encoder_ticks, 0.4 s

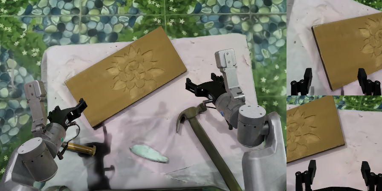R joints -6 12 -3 -95 10 46 16, 461 -193 153, 64 30 -71, 24 -95 -18, 69. L joints 18 16 14 -109 -53 37 35, 389 181 147, 64 -10 -77, 21 -93 29, 69. Camera 164 -23 1180, 24 0 -97, -1 -100 0
1982,2185,2013,965,2163,2572,2226,69,2249,2225,2202,805,1446,2468,2447,69

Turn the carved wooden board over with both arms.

2048,2186,1999,1043,2174,2588,2248,69,2213,2216,2219,838,1366,2452,2514,69
